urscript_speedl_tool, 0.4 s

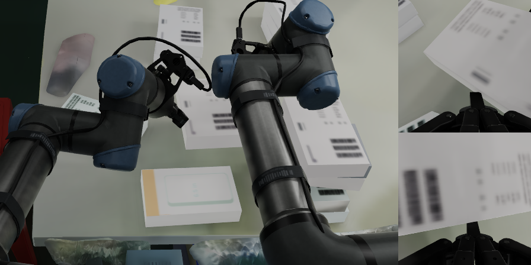R 185 794 931, -27 93 24, -2 -25 97, 0. L 35 805 903, 35 74 58, 73 18 -66, 0. Camera 924, 8 69 72, 99 -11 0

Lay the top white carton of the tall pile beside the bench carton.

speedl(in_tool([0.009, 0.000, 0.052, 0.00, 0.00, -0.01]), a=5) # right
rq_move(255) # right
speedl(in_tool([-0.040, -0.015, 0.033, 0.00, 0.01, -0.01]), a=5) # left
rq_move(254) # left
